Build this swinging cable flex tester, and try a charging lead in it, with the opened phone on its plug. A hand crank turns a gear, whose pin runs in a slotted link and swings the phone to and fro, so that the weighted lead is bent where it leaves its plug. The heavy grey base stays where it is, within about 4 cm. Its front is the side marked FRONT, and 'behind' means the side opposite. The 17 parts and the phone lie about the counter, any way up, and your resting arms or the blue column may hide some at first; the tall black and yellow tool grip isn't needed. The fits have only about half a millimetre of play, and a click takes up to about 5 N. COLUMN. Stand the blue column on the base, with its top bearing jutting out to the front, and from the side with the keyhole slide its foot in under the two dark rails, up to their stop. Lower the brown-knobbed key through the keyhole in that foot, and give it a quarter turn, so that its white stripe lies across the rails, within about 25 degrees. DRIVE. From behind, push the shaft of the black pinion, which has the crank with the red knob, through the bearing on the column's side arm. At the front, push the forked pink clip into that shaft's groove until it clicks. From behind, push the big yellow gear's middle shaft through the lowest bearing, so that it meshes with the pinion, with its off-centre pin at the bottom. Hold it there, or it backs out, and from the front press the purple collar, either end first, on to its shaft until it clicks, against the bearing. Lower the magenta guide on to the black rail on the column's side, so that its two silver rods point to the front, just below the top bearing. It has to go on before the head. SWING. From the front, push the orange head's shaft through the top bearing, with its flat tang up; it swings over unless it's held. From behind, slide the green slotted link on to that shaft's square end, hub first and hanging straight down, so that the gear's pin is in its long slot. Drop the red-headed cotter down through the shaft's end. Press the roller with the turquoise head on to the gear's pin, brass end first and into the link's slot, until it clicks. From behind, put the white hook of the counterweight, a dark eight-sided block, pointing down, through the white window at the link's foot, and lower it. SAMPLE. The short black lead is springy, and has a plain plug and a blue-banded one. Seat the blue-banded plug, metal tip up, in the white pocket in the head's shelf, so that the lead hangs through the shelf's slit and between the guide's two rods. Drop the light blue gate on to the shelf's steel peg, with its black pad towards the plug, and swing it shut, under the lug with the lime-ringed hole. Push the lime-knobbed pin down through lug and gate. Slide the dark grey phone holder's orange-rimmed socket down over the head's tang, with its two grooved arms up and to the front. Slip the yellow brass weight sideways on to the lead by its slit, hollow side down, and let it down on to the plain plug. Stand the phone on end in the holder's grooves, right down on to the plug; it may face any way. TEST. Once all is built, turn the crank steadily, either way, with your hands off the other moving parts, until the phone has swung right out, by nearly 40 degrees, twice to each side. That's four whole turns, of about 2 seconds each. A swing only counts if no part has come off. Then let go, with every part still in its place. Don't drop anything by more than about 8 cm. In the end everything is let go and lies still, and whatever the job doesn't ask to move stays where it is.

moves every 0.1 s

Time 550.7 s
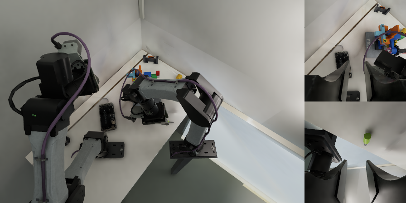C562 R515695328531594487501514599034 L448629342507551585599483502026

R483512516508499508500
R484509513506500507500
R487507510504500506500
R490505507503500505500
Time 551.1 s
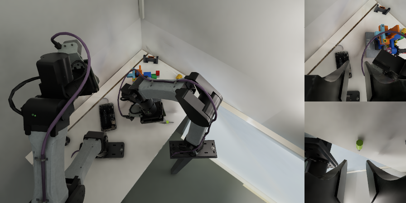C562 R512697331527596491500509600034 L448629342507551585599483502026

R493503504502500504500
R496501502
hold
hold
